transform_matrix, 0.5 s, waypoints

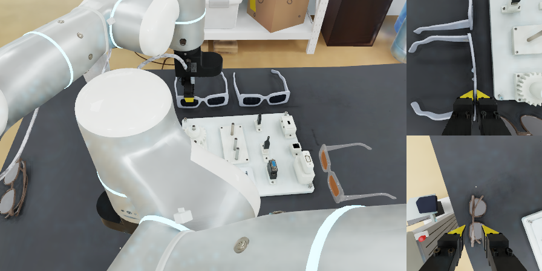R 356 111 90, -1 0 -100, 96 -29 -1, 27. L 796 67 47, 4 0 -100, -100 -1 -4, 4. Camera 110 35 685, 65 -1 -76, -1 -100 0
right matrix: 0.292 0.957 -0.005 0.356 0.957 -0.292 0.001 0.111 -0.001 -0.005 -1.000 0.090; gripper: 0.027
left matrix: 0.010 -0.999 0.038 0.796 -1.000 -0.010 -0.004 0.067 0.004 -0.038 -0.999 0.047; gripper: 0.004

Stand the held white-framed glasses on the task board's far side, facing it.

right matrix: 0.290 0.957 -0.005 0.356 0.957 -0.290 0.000 0.111 -0.001 -0.005 -1.000 0.089; gripper: 0.026
left matrix: 0.008 -0.999 0.036 0.795 -1.000 -0.008 -0.001 0.067 0.001 -0.036 -0.999 0.045; gripper: 0.000
